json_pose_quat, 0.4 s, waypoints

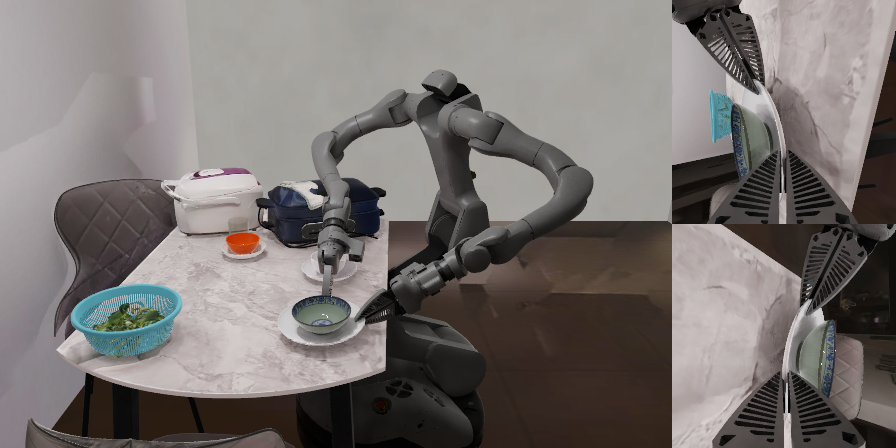R 487 282 40, 38 76 -53, 24 48 85, 5. L 433 404 38, 82 -23 -52, -50 14 -85, 5. Camera 964 1688 810, -32 -88 -34, -94 34 0
{"right": {"position": [0.487, 0.282, 0.040], "rotation": [0.113, 0.201, 0.851, 0.471], "gripper": 0.005}, "left": {"position": [0.433, 0.404, 0.038], "rotation": [0.295, -0.526, 0.697, -0.388], "gripper": 0.005}}

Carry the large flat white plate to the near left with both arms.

{"right": {"position": [0.481, 0.288, 0.033], "rotation": [0.112, 0.198, 0.852, 0.471], "gripper": 0.000}, "left": {"position": [0.424, 0.406, 0.032], "rotation": [0.291, -0.527, 0.698, -0.386], "gripper": 0.000}}
